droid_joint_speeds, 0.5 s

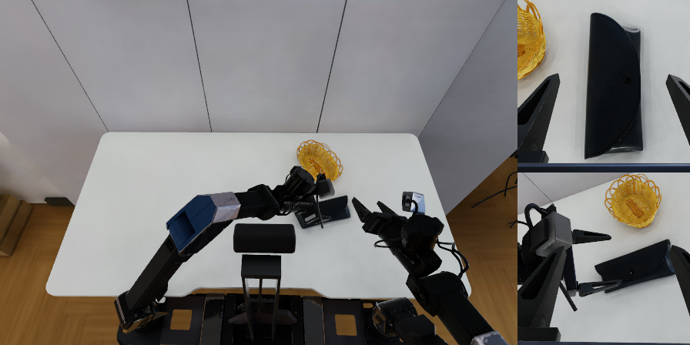R joints 16 52 -30 -3 4 29, 222 -254 228, 90 30 -31, 14 -88 -46, 84. L joints -58 132 -97 4 -6 17, 295 -166 93, 33 -71 -62, -94 -30 -16, 89. Camera -160 3 916, 56 2 -83, 3 -100 0

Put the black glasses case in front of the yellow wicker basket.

[0.00, 0.00, 0.00, 0.00, 0.00, 0.00, 0.14, 0.00, -0.13, 0.13, 0.01, 0.00, 0.00, 0.07]
